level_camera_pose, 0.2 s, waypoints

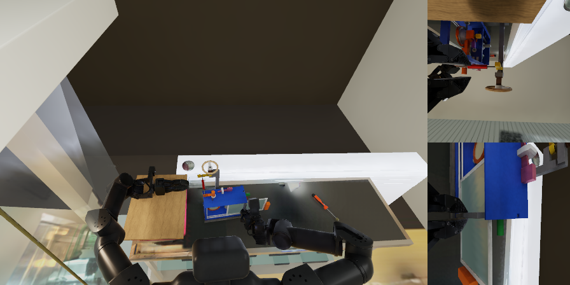R 189 1094 514, -11 71 69, 99 1 16, 10. L -126 969 602, 99 5 13, 5 -100 3, 23. Camera 1179, 1 73 68, 100 -2 0
R547773378489571569599501516010 L469742400599505513505400503023

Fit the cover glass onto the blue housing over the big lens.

R546773378489571569599501516000
